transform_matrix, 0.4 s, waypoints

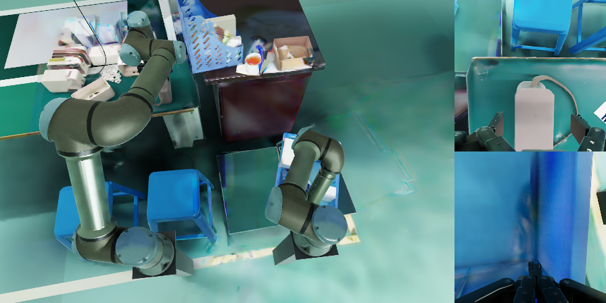R 277 -310 -622, -16 14 -98, -91 35 21, 1. L 740 260 141, 0 0 -100, -6 100 1, 80. Camera -151 20 1089, 45 -3 -89, -11 -99 -2
right matrix: -0.375 -0.912 -0.164 0.277 -0.924 0.353 0.145 -0.310 -0.074 0.206 -0.976 -0.622; gripper: 0.001
left matrix: -0.998 -0.060 -0.005 0.740 -0.060 0.998 0.005 0.260 0.004 0.005 -1.000 0.141; gripper: 0.080

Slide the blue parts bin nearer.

right matrix: -0.483 -0.864 -0.143 0.314 -0.872 0.459 0.171 -0.259 -0.082 0.207 -0.975 -0.620
left matrix: -0.998 -0.060 -0.003 0.741 -0.060 0.998 0.004 0.260 0.003 0.005 -1.000 0.141; gripper: 0.081
